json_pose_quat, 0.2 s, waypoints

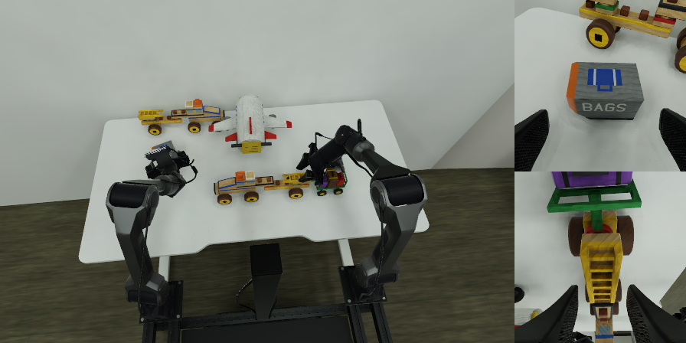R 344 -161 119, 0 51 -86, -100 2 1, 42. L 475 318 62, 79 29 -54, 37 -93 5, 98. Camera -145 19 1007, 50 -3 -87, -7 -100 -1
{"right": {"position": [0.344, -0.161, 0.119], "rotation": [0.187, -0.675, 0.688, 0.189], "gripper": 0.042}, "left": {"position": [0.475, 0.318, 0.062], "rotation": [0.070, -0.860, -0.179, -0.473], "gripper": 0.098}}

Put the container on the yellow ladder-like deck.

{"right": {"gripper": 0.043}, "left": {"position": [0.487, 0.321, 0.064], "rotation": [0.081, -0.854, -0.172, -0.485]}}
